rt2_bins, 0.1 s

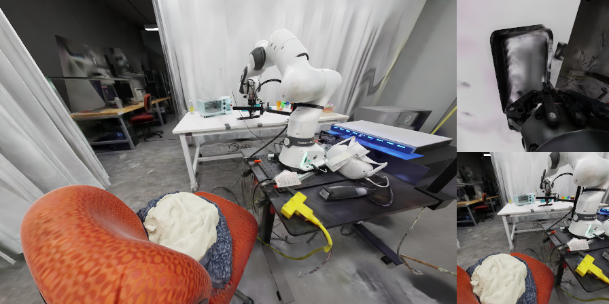R 33 742 70, -1 5 -100, 11 -99 -5, 9. Camera -407 -482 373, 14 87 -47, 98 -18 -5

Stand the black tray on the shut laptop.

0 129 125 142 132 129 127 255
